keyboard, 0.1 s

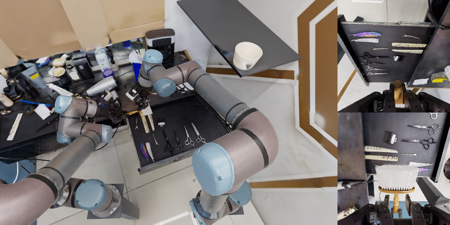R -152 785 540, -32 94 -13, 37 -1 -93, 35. L -219 821 514, 69 67 27, -37 0 93, 16. Camera 1035, 1 84 54, 100 -1 0

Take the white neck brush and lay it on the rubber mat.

L> x16
